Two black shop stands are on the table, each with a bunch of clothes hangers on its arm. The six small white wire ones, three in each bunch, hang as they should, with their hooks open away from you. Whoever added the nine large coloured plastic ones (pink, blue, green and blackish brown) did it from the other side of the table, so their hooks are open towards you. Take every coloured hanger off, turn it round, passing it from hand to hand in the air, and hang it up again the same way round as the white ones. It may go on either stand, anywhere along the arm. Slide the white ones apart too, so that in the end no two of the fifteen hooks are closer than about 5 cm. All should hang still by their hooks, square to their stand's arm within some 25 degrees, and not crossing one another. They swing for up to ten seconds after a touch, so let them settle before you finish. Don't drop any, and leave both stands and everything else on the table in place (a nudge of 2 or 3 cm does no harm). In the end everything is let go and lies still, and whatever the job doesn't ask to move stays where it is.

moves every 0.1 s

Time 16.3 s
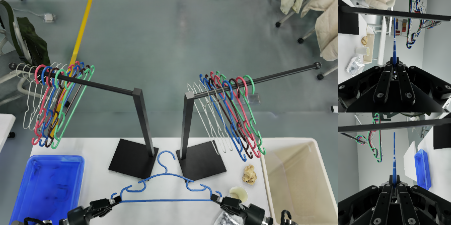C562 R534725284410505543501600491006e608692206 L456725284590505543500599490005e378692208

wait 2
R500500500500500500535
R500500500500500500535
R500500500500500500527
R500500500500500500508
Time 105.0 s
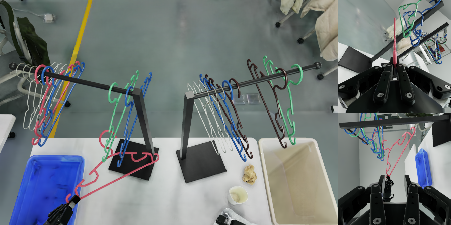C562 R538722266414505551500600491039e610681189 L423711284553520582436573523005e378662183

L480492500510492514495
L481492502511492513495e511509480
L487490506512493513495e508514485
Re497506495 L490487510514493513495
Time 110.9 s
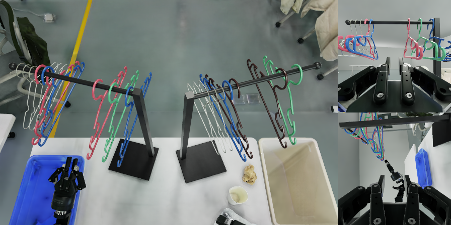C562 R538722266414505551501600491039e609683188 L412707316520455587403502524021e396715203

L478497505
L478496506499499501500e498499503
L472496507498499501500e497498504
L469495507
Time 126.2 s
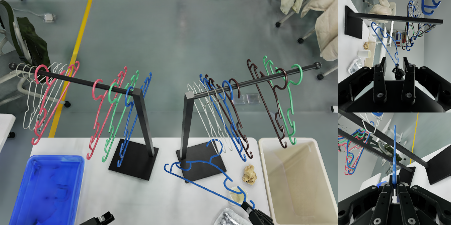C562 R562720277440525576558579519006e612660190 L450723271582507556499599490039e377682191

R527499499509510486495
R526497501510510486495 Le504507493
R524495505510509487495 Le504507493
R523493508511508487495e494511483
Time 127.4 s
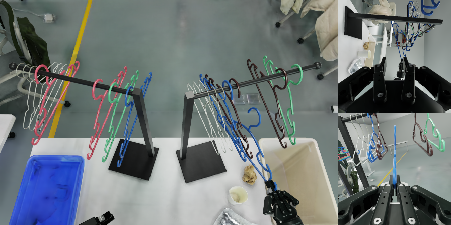C562 R581707295472499596594520527006e609675184 L450723271582507556499600490039e378683190

R509474525517504490495 Le503505497
R509472524518504491495
R509471520518504494495
R509471516517504497495
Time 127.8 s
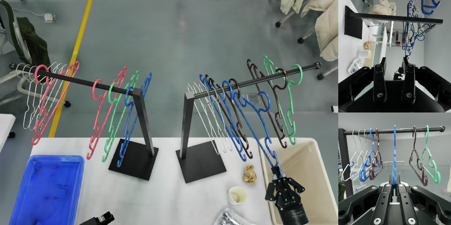C562 R585696304476479595597503525006e609685189 L450723271582507556499599490039e379684189

R506476518513503499495
R503480521510502501495
R500487526508502502495
R498494529506502502495e490527525
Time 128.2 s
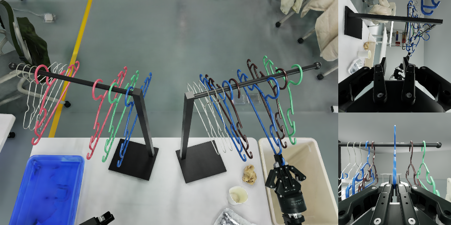C562 R586690313479467592597501522006e606694196 L450723271582507556499599490039e379684189

R498502528504501502495
R498507525503501502495
R499506515
R498507511
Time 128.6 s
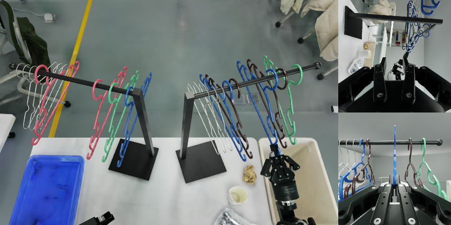C562 R585693321481464591598502521006e603702204 L450723271582507556499599490039e379684189

R499511510
R499512509501501501495
R500507506
R500507504502500501495
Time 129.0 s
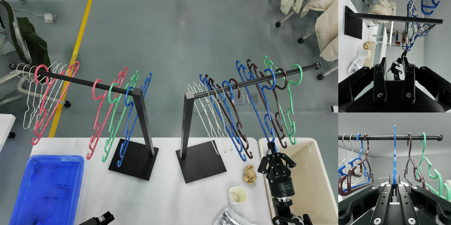C562 R585696324482463591598502521006e600705208 L450723271582507556499599490039e379684189

R500507503
R500508503
R500506503
R500505502501500500495
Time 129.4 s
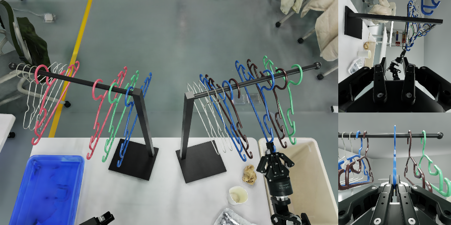C562 R585699325482462591598502521006e599707210 L450723271582507556499599490039e379684189

R500505502
R500506502502500500495e491510504
R500504501e491509502
R501502501
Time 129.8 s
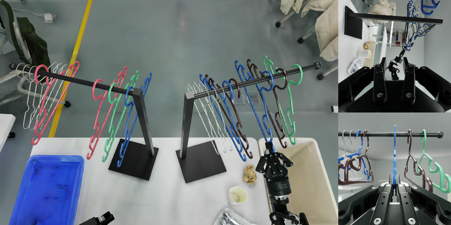C562 R585701326481460590598502521006e596709211 L450723271582507556499599490039e379684189

hold
hold
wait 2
R504503502500498499495
R507506505500496497495
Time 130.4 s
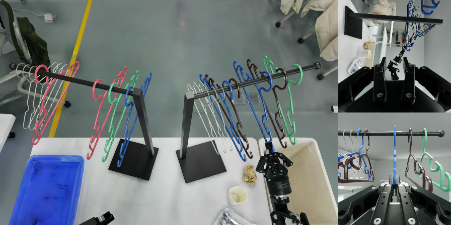C562 R586702326479460589597501523006e596709212 L450723271582507556499599490039e379684189

R507506504500498498495
R503506502
R500504500500500500517
R499502500500500500517
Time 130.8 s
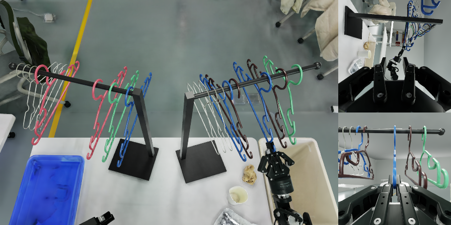C562 R587703327478460589597500524013e596709214 L450723271582507556499599490039e379684189

R499501500500500500514
hold
hold
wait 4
R501501496
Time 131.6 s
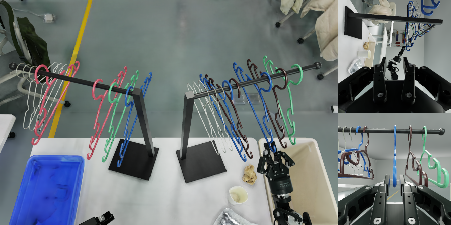C562 R587704327477460589597500524022e596710213 L450723271582507556499599490039e379684189

R502503493
R506507484
R509510477
R497510475500499500500
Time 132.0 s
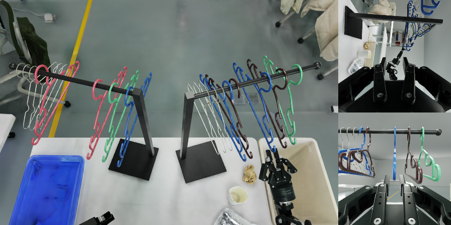C562 R588706320477460589597499525022e596710209 L450723271582507556499599490039e379684189

R484506476501498500500e494507478
R475501480502497501500e490509481
R475499486501497502500
R477497490501498502500
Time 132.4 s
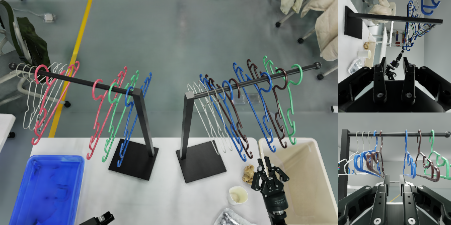C562 R579707313474458587596499528022e594712202 L450723271582507556499599490039e379684189

R483497493501498501500
R486498494
R488498495501499500500e490508494
R488499496e488509495
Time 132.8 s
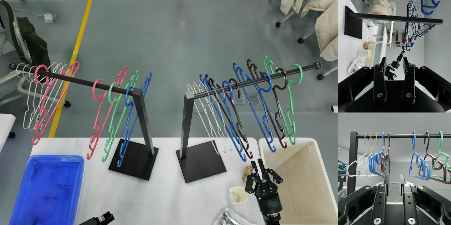C562 R573706311472457586595499530022e591714200 L450723271582507556499599490039e379684189

R492498497501499502500
R494498497
R495498498
R494499498
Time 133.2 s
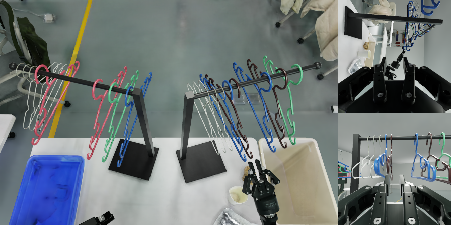C562 R570705310472456585595500531022e589715199 L450723271582507556499599490039e379684189

R494499498501499500500
R494499498e492506497
R496499499e492506497
hold
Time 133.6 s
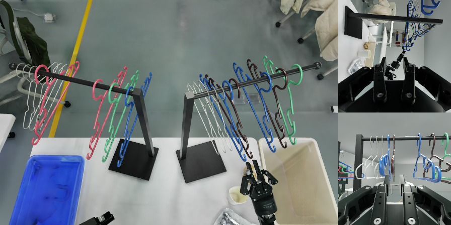C562 R568705310472455585595500532022e587717199 L450723271582507556499599490039e379684189

hold
hold
hold
R499498503
R497496507
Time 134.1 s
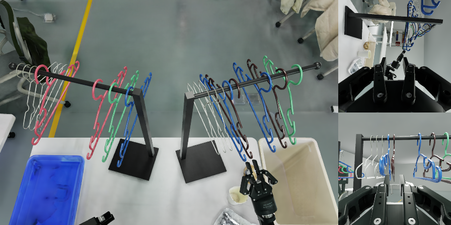C562 R568705311471456585595500532022e587717199 L450723271582507556499599490039e379684189

R495492512
R494491514
R495492512
R497495508
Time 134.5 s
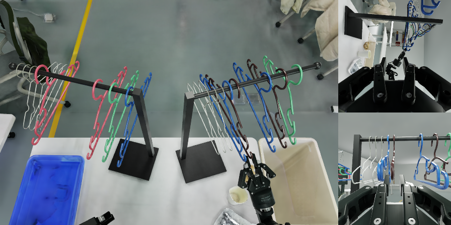C562 R567702315472455585595499532022e587717203 L450723271582507556499599490039e379684189

R497497507
R497497507
R497497507
R498497506
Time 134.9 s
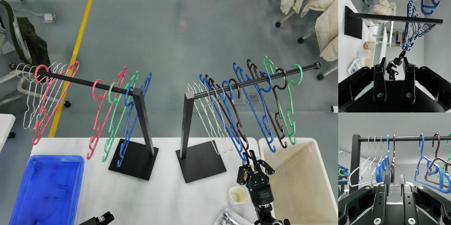C562 R566700318472455585595500532022e586718205 L450723271582507556499599490039e379684189

R498498505
R498498505
R498498505
R499499504500499501478
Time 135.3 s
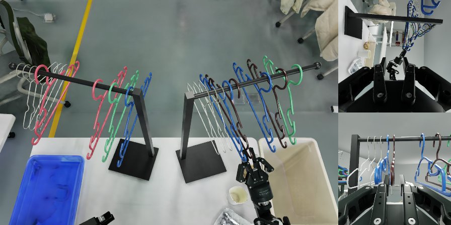C562 R565699319471455585595500532017e586718206 L450723271582507556499599490039e379684189

R499500502500499501478
R500500501500500500489
R500500500500500500495
R499500500500500500495
R499500500500500500495
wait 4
R501497498498500500495
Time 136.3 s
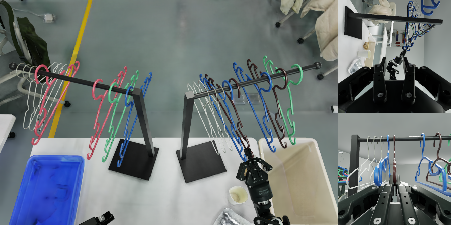C562 R565699320471455585595500532006e587717206 L450723271582507556499599490039e379684189

R503493496497500499495
R507486493495500498495
R509481492493500498495
R508476493493500498495
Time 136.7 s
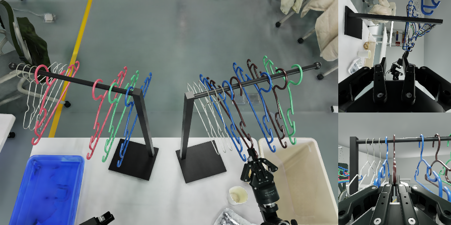C562 R567694318471463588595502532006e592713202 L450723271582507556499599490039e379684189

R507474495493500497495
R505473501493500497495
R503473505493500497495
R501475511494500497495
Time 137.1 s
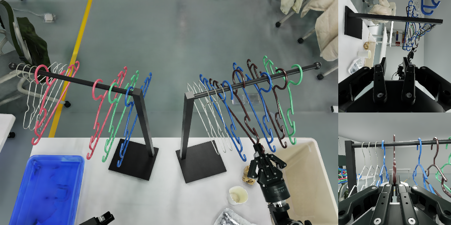C562 R569684319470475592595503532006e599706201 L450723271582507556499599490039e379684189

R499477516494499497495
R499486516493499497495
R500492514493500497495
R502502507493500498495
